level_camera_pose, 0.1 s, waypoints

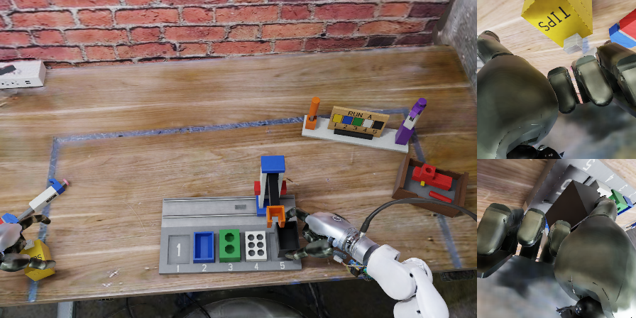R 123 1055 386, -71 70 -5, 6 -1 -100, 68, tips -8 -123 249, -7 -207 250, 12 -136 156, 36 -137 149, 50 -146 133. L -453 1045 366, 46 88 13, -31 2 95, 94, tips -54 120 230, -54 229 225, -16 150 130, 6 152 125, 21 164 111. Camera 1134, 0 87 50, 100 0 0
R531764347429570495506499400068t500500500i500500500m500500500r500500500l500500500 L387761342546588513469502595094t500500500i500500500m500500500r500500500l500500500

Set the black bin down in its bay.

R528767346429570495506499400055 L372767335545587521458500591096
